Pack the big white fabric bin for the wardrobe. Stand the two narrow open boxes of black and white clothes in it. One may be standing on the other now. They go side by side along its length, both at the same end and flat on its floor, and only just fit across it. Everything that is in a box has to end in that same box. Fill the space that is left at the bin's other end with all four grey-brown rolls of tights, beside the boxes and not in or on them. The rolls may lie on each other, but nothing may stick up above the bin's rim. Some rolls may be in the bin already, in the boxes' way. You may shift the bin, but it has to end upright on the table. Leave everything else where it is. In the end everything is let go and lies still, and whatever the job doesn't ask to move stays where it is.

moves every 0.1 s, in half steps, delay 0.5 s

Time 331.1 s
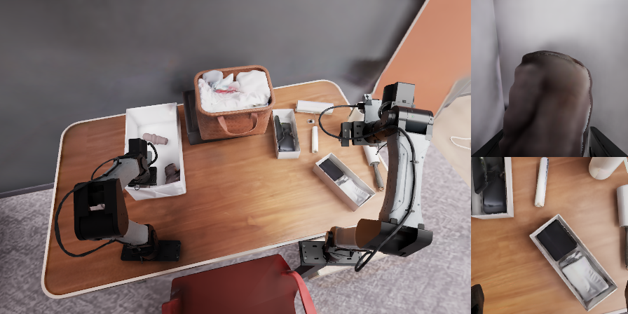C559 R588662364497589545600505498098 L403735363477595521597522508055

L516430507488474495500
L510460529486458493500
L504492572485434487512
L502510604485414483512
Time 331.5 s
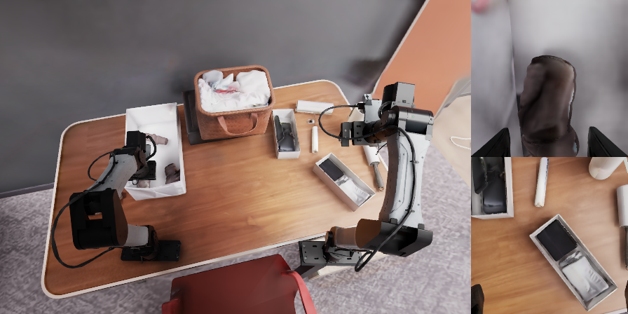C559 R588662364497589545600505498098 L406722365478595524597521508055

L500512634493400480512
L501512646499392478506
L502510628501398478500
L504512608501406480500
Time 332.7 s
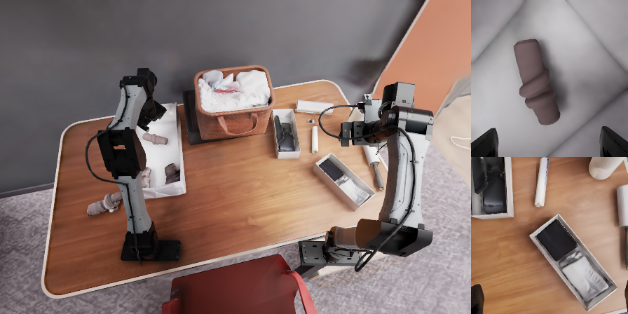C559 R588662364497589545600505498098 L411710413485598513557498582072

L495516490492496500500
L496512494
L498504498
hold
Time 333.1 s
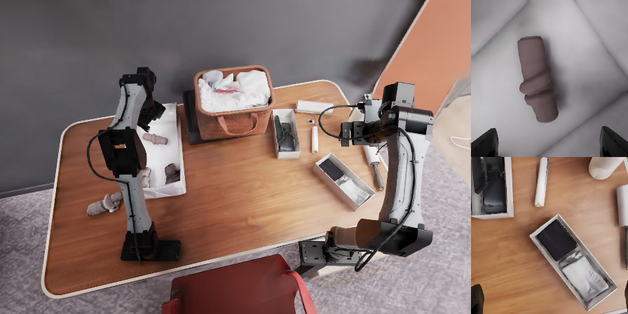C559 R588662364497589545600505498098 L411710412486598511552498585072

hold
hold
hold
L498518504502502500500
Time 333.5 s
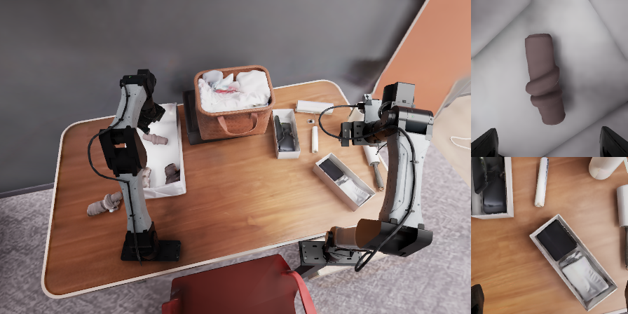C559 R588662364497589545600505498098 L411712411486599507550501587072

L496538508
L492574506502504500500
L488596503
L486602505504506500500
L487590515508506500500
L491568523512506501500
L495562520510506501500
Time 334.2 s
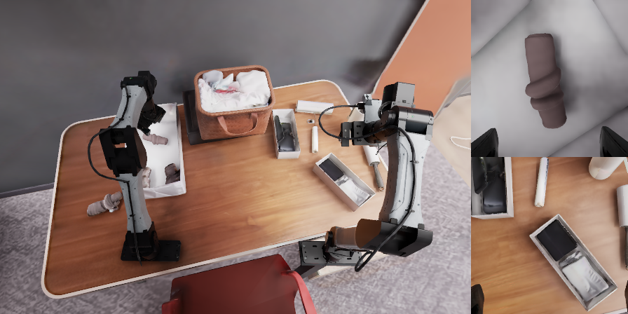C559 R588662364497589545600505498098 L410715411486599506550502587072

L497542514506504500500
L499526510
L500512506
L500508502
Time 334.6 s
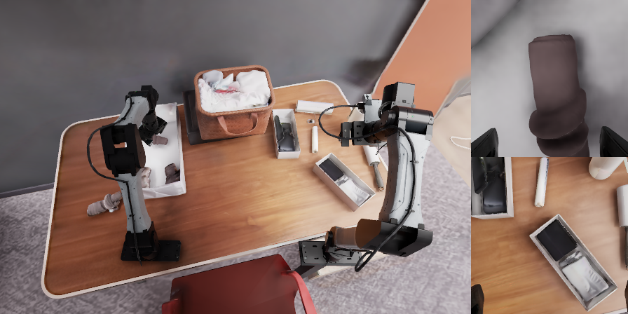C559 R588662364497589545600505498098 L408732409486599504550503586072

L500508498
L500508496
L500508496498504500460
L500504498500504500460
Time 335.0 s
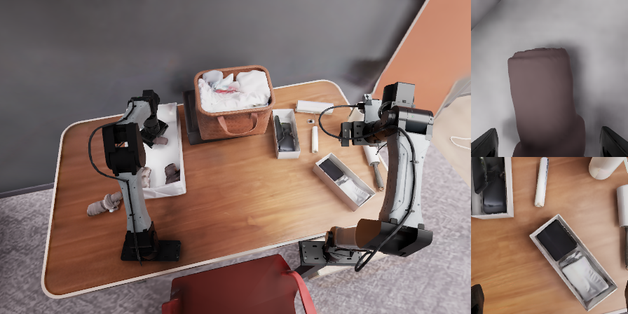C559 R588662364497589545600505498098 L408736411486599506550502586072

L500500500500502500460
L500500498500500500460
L500500496500500500460
L500500496500500500460
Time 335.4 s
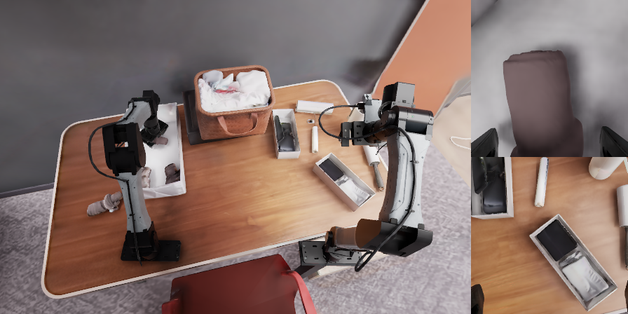C559 R588662364497589545600505498098 L408737411486599506551501586063

L500500496500500500460
L500478492498500500490
L503454488496500500490
L505416490
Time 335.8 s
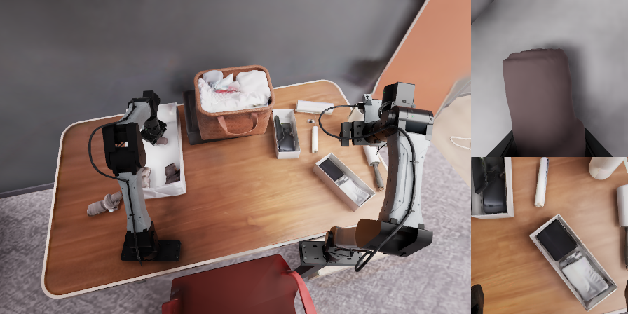C559 R588662364497589545600505498098 L408738411486599507552501586041

L506378492
L506372502504500500490
L508382502506500500490
L508418492
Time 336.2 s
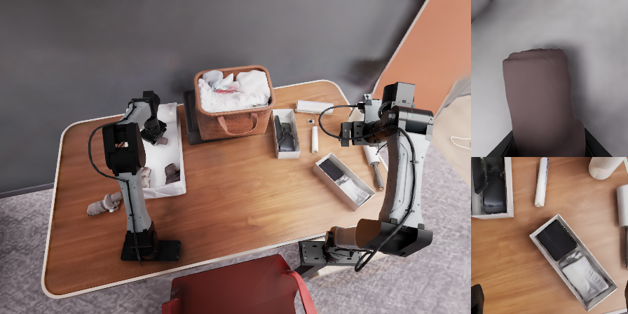C559 R588662364497589545600505498098 L408738411486599507552501586040

L509444490
L506458492
L506460498506500500490
L506460502508500500490
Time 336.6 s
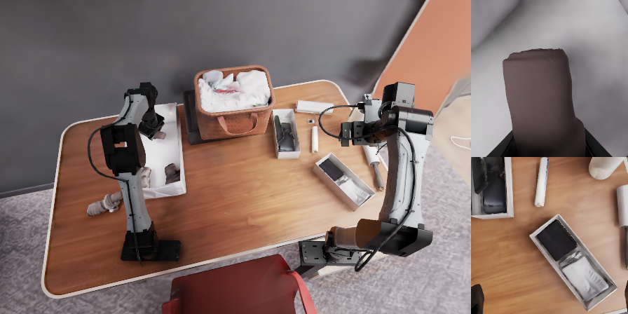C559 R588662364497589545600505498098 L408726412487599505552502585040

L508460504508500500490
L506462506508500500490
L502468506508498500490
L502482506
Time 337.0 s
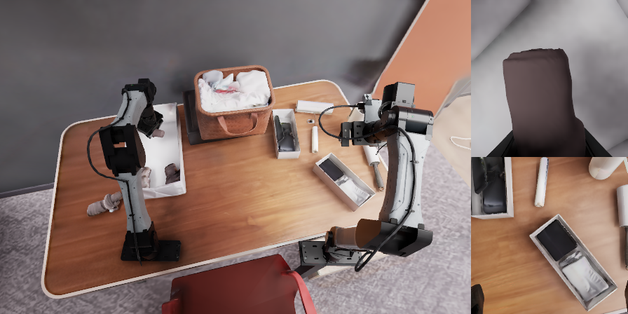C559 R588662364497589545600505498098 L408723410487599503552504585040

L502496502
L502504502
L502506502
L502506502
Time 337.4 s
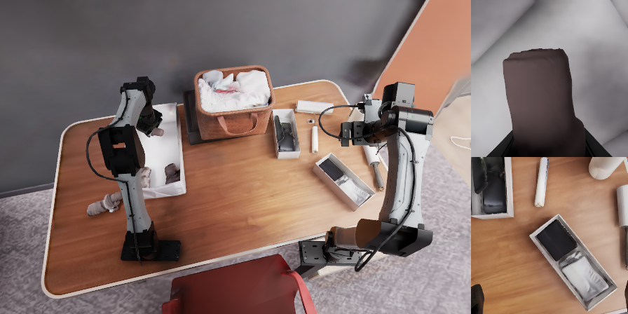C559 R588662364497589545600505498098 L408718410487599506552502585040

L502506502
L502506502
L502506502
L500506502
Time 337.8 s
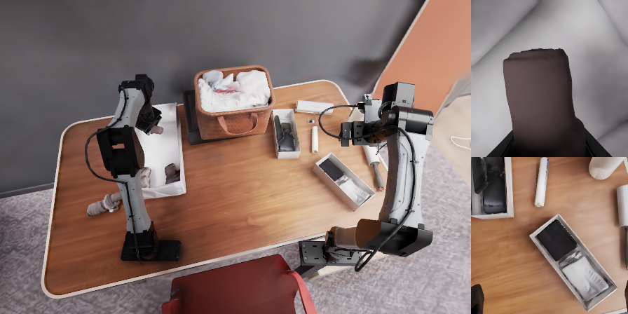C559 R588662364497589545600505498098 L408717410487599507551501586040

L500506502
L500506500
L500506500
L500506500
L500506500
L500506500
L500506500
L500506500
L503504488500516502490
L507502478500532502490
L513498447500560502490
L520474429504582500490
L525452411510604499490
L530446406514620497490
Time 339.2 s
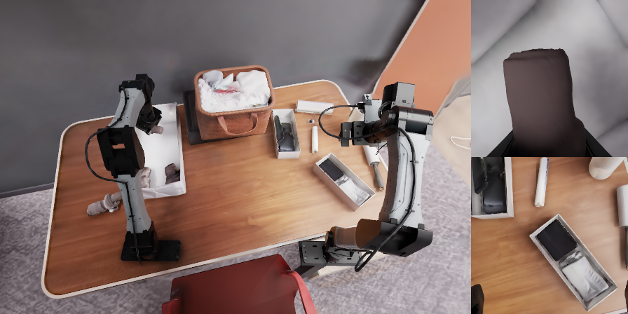C559 R588662364497589545600505498098 L408717410487599507551501586040

L530460408514622497490
L529472414512618497490
L522500435512594499490
L519522447510572499490
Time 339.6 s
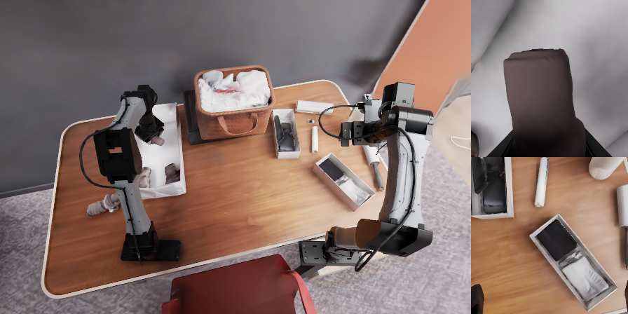C559 R588662364497589545600505498098 L410721399488599504571506570040

L512550459510546499490
L510564467510528499490
L508568470510516499490
L508566474512508499490
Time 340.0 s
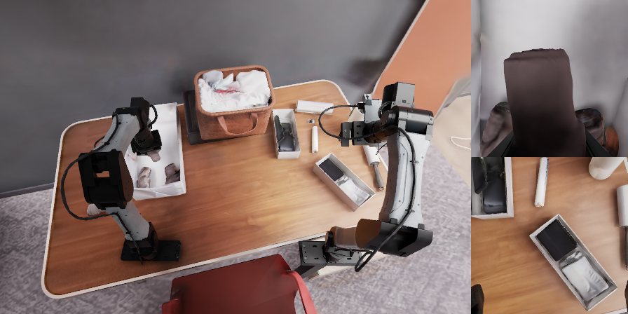C559 R588662364497589545600505498098 L414716382495599511597503523040

L505544478514506497490
L506542464508504496490
L509538458
L511536449494504496490
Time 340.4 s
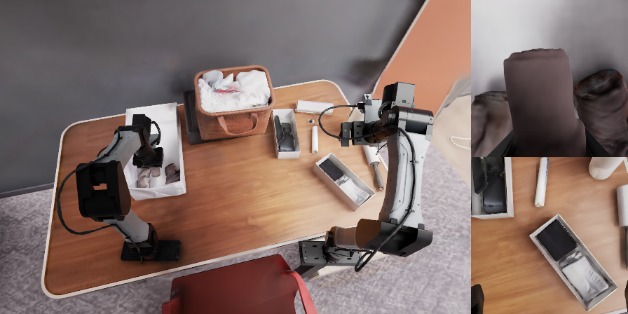C559 R588662364497589545600505498098 L416728371498600509600502500040

L511534449488504495490
L511532451484504495490
L511532451480504495490
L511532451480504495490
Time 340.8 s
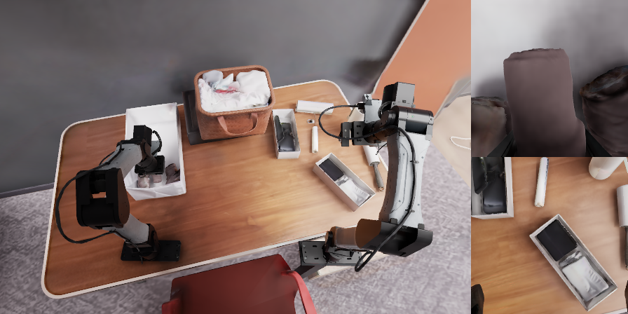C559 R588662364497589545600505498098 L415731371497598521600503500040

L511532451480504495490
L511532451480504495490
L511532451480504495490
L511532451480504495490
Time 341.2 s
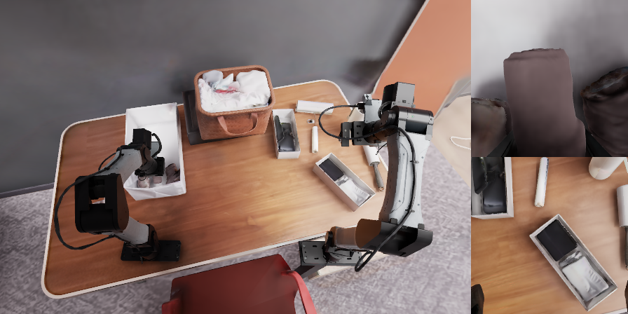C559 R588662364497589545600505498098 L415731371497597525600504500040

L513518449480504495490
L515502447478504495490
L515490449478502495490
L517478453480502495490
L512480463486502495490
L510484473492502496490
L507496482
L507504490
L507512490
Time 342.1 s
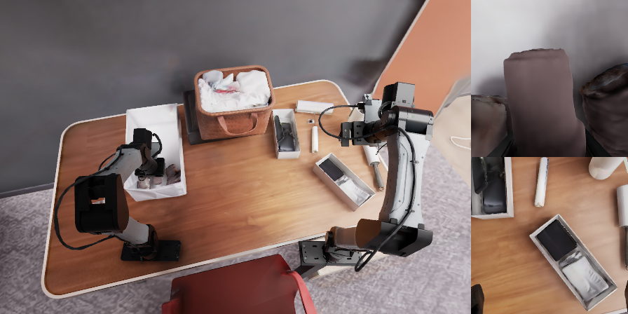C559 R588662364497589545600505498098 L416731369497598521600503499040

L507520488
L507518488
L507514488
L507512486
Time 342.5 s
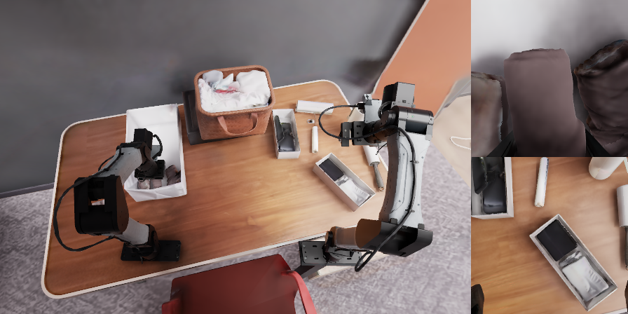C559 R588662364497589545600505498098 L417730365497599515600503499040

L507512486
L507510486
L507510484
L507510484
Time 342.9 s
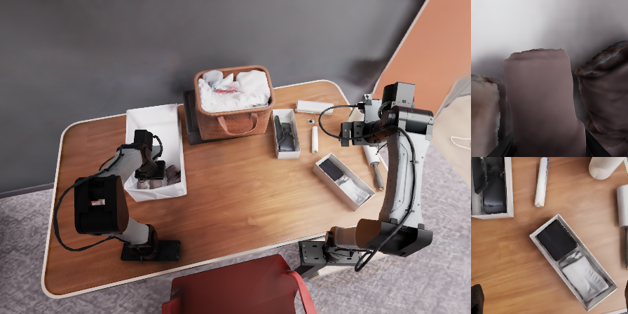C559 R588662364497589545600505498098 L417731365497599516600503499040

L507510484
L507510484
L507510484494500496490
L507510484496500496516
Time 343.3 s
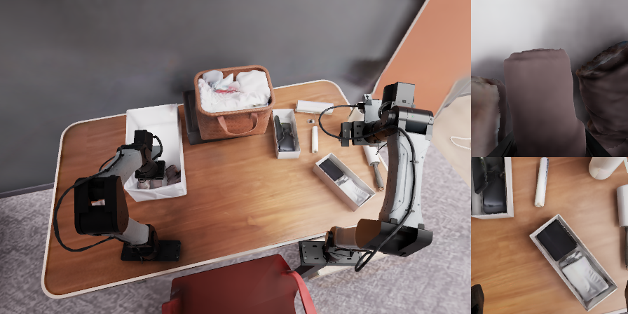C559 R588662364497589545600505498098 L417731366497598517600503499040

L507510484496500496516
L507510484494502496515
L507506488
L507506488
L507506490
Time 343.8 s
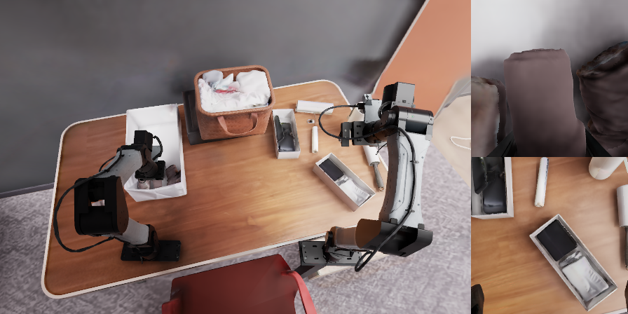C559 R588662364497589545600505498098 L417731366497598518600503499040

L505486484494500498500
L503466480492500500500
L503428480492500500500
L501394488
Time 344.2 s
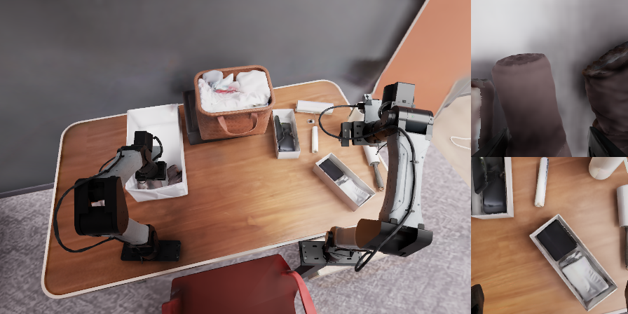C559 R588662364497589545600505498098 L417732365498598518600503499054

L497364512508502502500
L495358518512504505500
L496386500510524505500
L499412484510544505500
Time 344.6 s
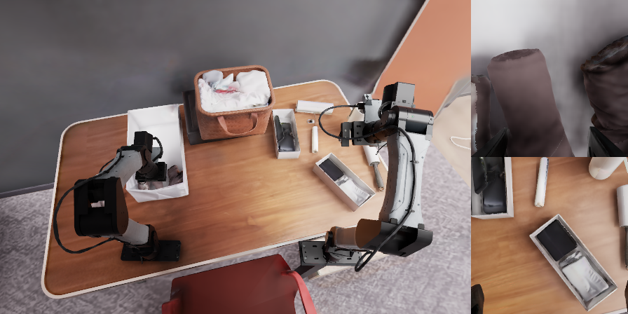C559 R588662364497589545600505498098 L418731361500599511600500499055

L504438464514576505500
L509448458518600503500
L509458456526618502496
L509472450524628499500
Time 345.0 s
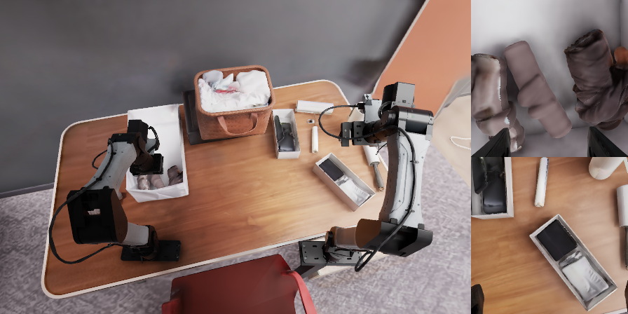C559 R588662364497589545600505498098 L419714363501599514600499497055

L513484451524632497500
L515486453526634496500
L518496463526618494500
L518502473524602493500
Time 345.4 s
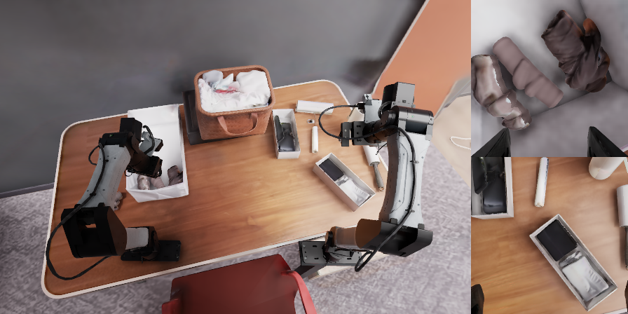C559 R588662364497589545600505498098 L421706357508598517593499464054

L523520491520572495500
L522536505518546499500
L521548515514526501500
L520550527516514501500
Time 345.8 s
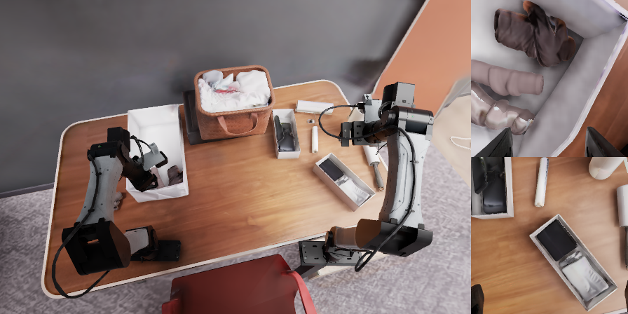C559 R588662364497589545600505498098 L423706348523596516552501414052

L516540535516506501500
L512536537516502501500
L506516536514498503500
L500502534514498503500
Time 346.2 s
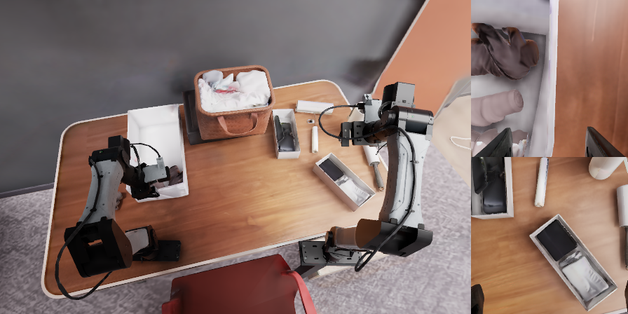C559 R588662364497589545600505498098 L426712345530595510527501404052

L496490532514498503500
L494490526510498503500
L495490522508498502500
L495490520508498500500
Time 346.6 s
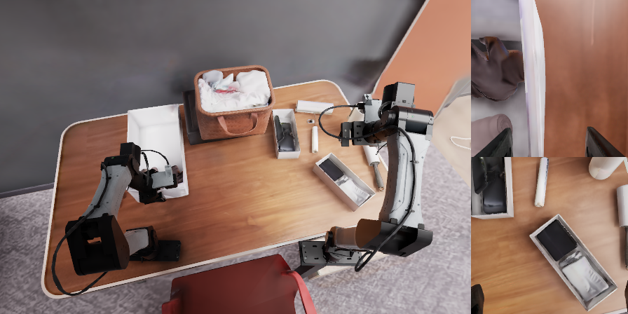C559 R588662364497589545600505498098 L430721345531595509521502402052

L495490518508498500500
L495490516506498500500
L497490512
L497490510
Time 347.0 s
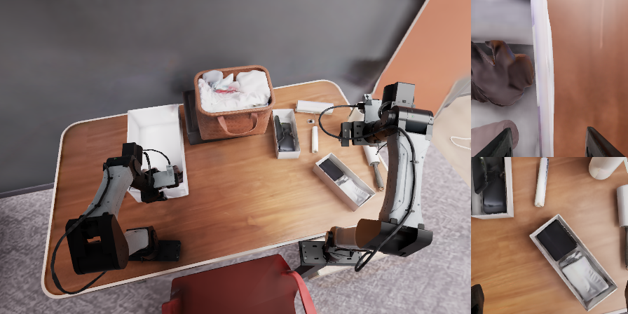C559 R588662364497589545600505498098 L430722346531594511521505402052

L500494504
hold
hold
hold
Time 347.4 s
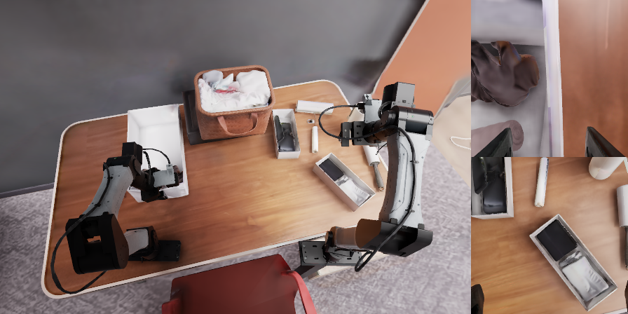C559 R588662364497589545600505498098 L430721348531594513522507403052

L500500494500496500488
L503500490500490500488
L503500490500492500460
L503504490500494502460
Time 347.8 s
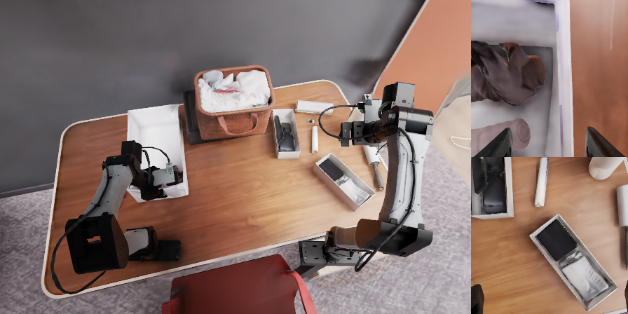C559 R588662364497589545600505498098 L430720349530594514522508403052

L501510488498498502477
L499512488496496502493
L499510488498502502493
L499510488498502502494
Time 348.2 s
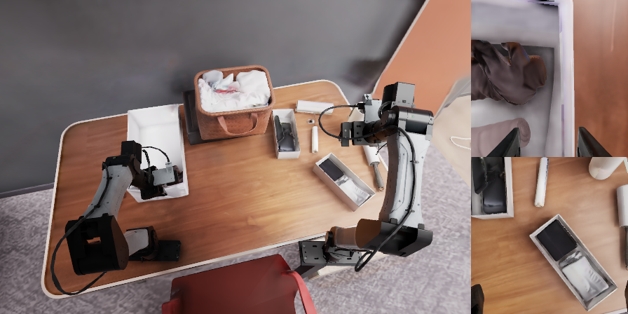C559 R588662364497589545600505498098 L430720349530594516524508403032

L499510488
L499510490
L498510492
L498510492
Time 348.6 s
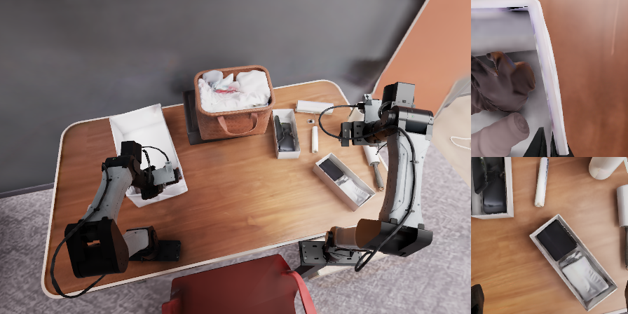C559 R588662364497589545600505498098 L430719349530594517527508404007

L498510492
L498510492
L498510492
L498510492
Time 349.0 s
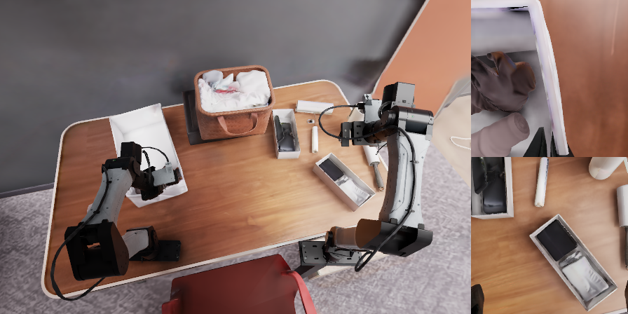C559 R588662364497589545600505498098 L430719348530594518527510404007

L517504489492490500494
L537498486488480497494
L573498478490470497494
L596498476492460498494
L608498476496452498494
L607498484496444498494
L607498492498438498494
L608498496498434498494
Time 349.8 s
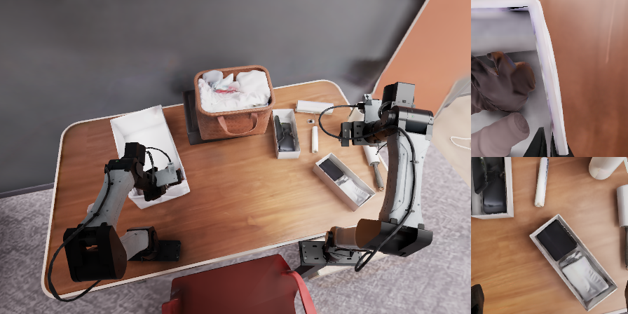C559 R588662364497589545600505498098 L434719347530594517530507405007

L610498501500434498494
L616494503500436496494
L620494505502440496494
L618498503502444496494
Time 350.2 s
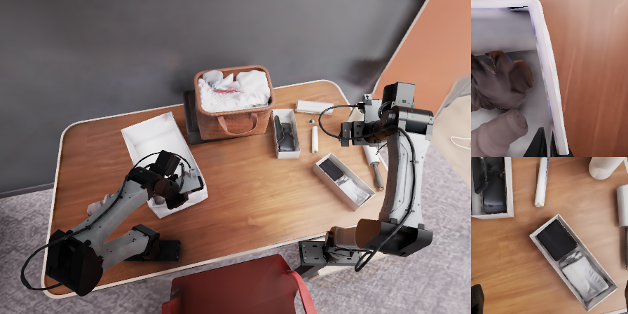C559 R588662364497589545600505498098 L453719340529594517537506407007

L620498501502448496494
L622500501502452496494
L626500506502456496494
L626500508502460496494
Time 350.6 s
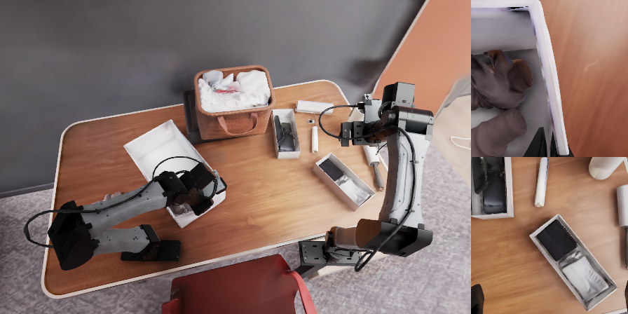C559 R588662364497589545600505498098 L472719336524595522555505417007

L624500511502460496494
L624502511502462496494
L623502515502464496494
L623502517502464498494
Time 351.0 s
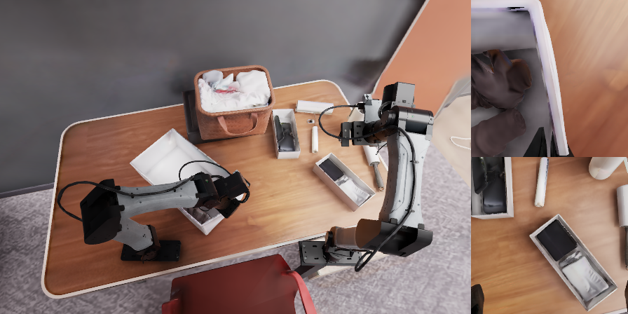C559 R588662364497589545600505498098 L491719334518595526570506428007

L601502516502470498494
L579502515504474498494
L540504508504482500494
L520504507504486500494
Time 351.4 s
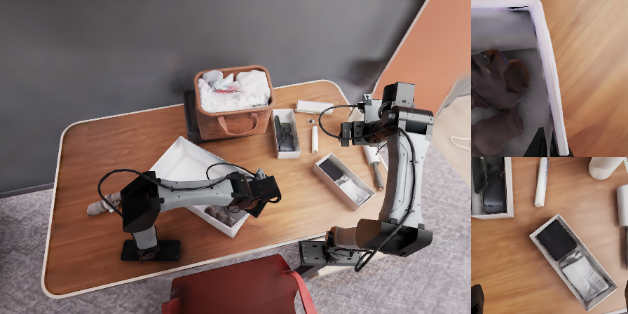C559 R588662364497589545600505498098 L511719335515595528580505440007

L508504504504492500494
L508504504504492500494
L508504504504492500494
L508504504504492500494
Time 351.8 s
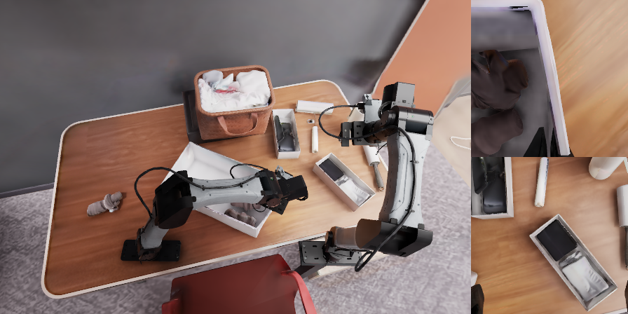C559 R588662364497589545600505498098 L527719336512595530586504450007

L506504504504494500494
L504504506
L504504506
L504504504
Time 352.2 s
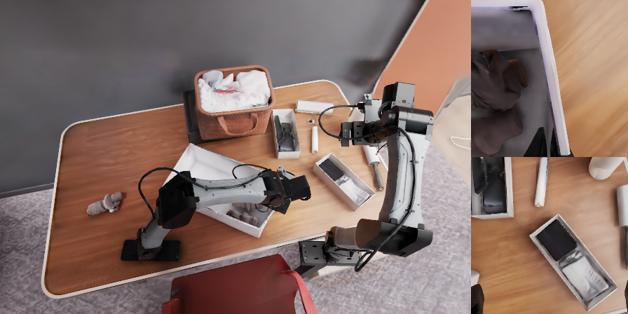C559 R588662364497589545600505498098 L528719336512595530588504452007

L502504504
L502504504
L502504504
L502504504502502500529
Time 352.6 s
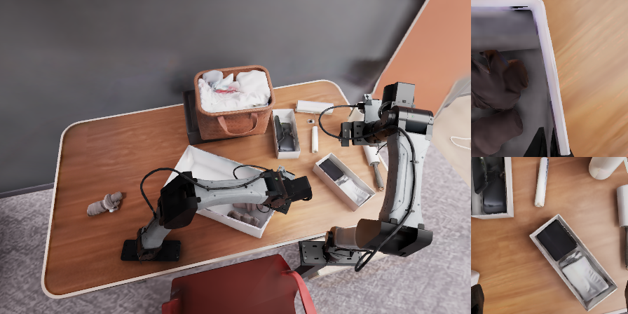C559 R588662364497589545600505498098 L528719336511595531589504454007

L502502504502502500529
L500502502500502500521
L496494498
L496490498
L494490496
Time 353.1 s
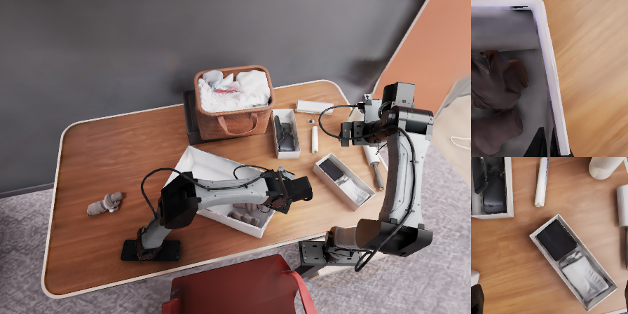C559 R588662364497589545600505498098 L528719337511594531589505455010

L492468496498502502500
L488446495496502504500
L496410496498504500500
L506382498498504494500
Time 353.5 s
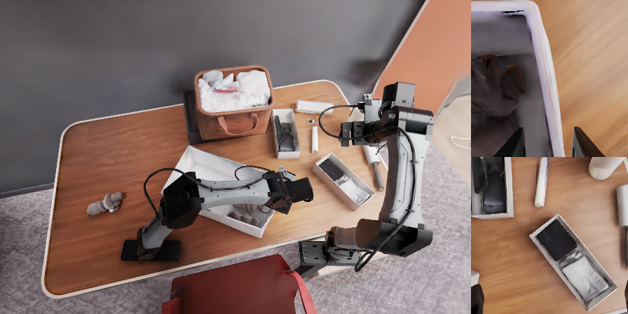C559 R588662364497589545600505498098 L529721337510594533589506455034

L492398496498520496500
L470424494496536498500
L428470490496566504500
L402494492494590504500
L390506497494612498500
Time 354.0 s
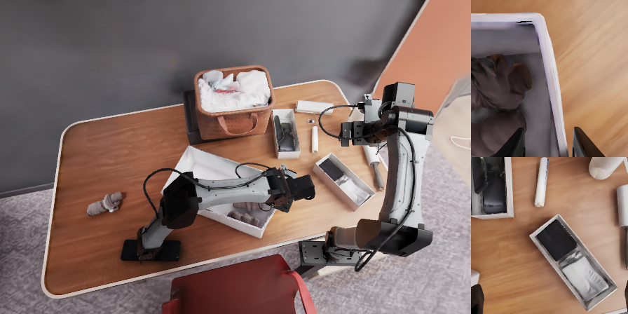C559 R588662364497589545600505498098 L529715337510594533589506454034

L400506498495630490500
L408510494495642484505
L410518491495650484505
L418520491497644482500
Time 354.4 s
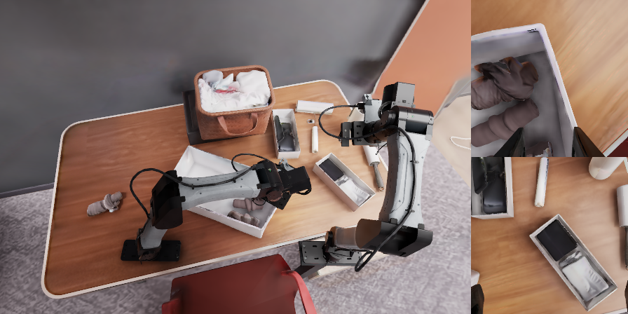C559 R588662364497589545600505498098 L522707336514595529578507438034

L422520489497638482500
L447530487497614482500
L467540484497590482500
L491560477497560484500
